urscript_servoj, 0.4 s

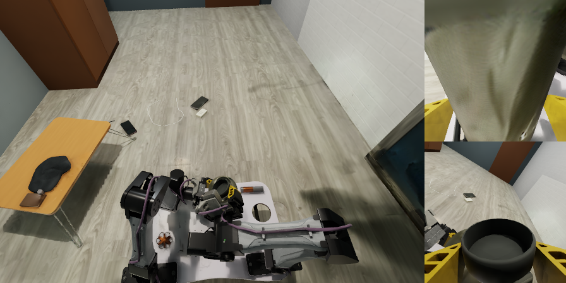R joints 83 71 52 -65 84 51, 188 -58 255, 99 -11 -10, -4 -84 54, 64. L joints -20 120 36 59 83 24, 247 -35 73, -24 -97 -5, -97 24 1, 94. Camera -92 -10 881, 62 -4 -78, -9 -100 -2
servoj([1.4484, 1.2350, 0.9085, -1.1370, 1.4729, 0.8964]) # right
rq_move(83) # right
servoj([-0.3502, 2.0885, 0.6315, 1.0332, 1.4543, 0.4145]) # left
rq_move(0) # left

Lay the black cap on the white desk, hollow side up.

servoj([1.5171, 1.2060, 0.7646, -0.9291, 1.4214, 1.3526]) # right
rq_move(194) # right
rq_move(40) # left
